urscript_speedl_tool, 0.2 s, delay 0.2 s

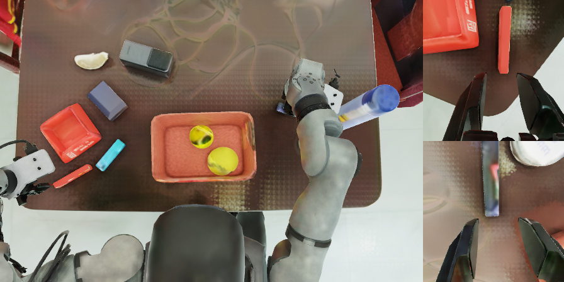R 203 765 183, 12 99 -7, -35 -2 -93, 40. L -367 760 6, 23 97 6, 49 -6 -87, 30. Camera 849, 1 99 12, 100 -1 0

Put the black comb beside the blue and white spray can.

speedl(in_tool([0.001, -0.002, -0.004, 0.00, 0.00, 0.00]), a=5) # right
rq_move(131) # right
speedl(in_tool([0.000, 0.000, 0.000, 0.00, 0.00, 0.00]), a=5) # left
rq_move(161) # left
